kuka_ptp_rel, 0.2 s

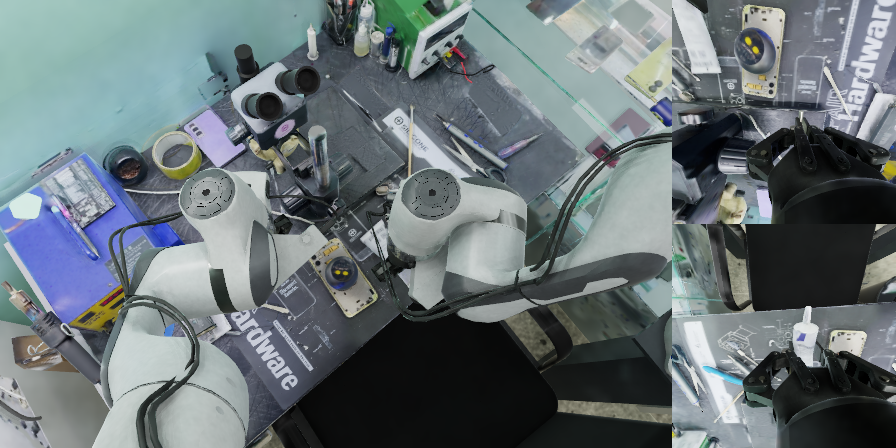R joints 35 27 8 -120 -6 145 43, 421 -83 48, -3 -1 -100, -5 100 -1, 40. L joints -31 37 0 -100 -9 141 -35, 572 113 60, 0 -11 -99, -15 98 -10, 7. Camera 305 140 937, 27 -17 -95, -54 -84 0

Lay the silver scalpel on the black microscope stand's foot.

R: PTP_REL {A1 0.30, A2 0.83, A3 -0.26, A4 0.21, A5 -0.72, A6 0.45, A7 0.63}
R: GRIP(0.4)
L: PTP_REL {A1 -0.09, A2 0.20, A3 0.03, A4 -0.03, A5 -0.01, A6 0.29, A7 -0.30}
L: GRIP(0.2)
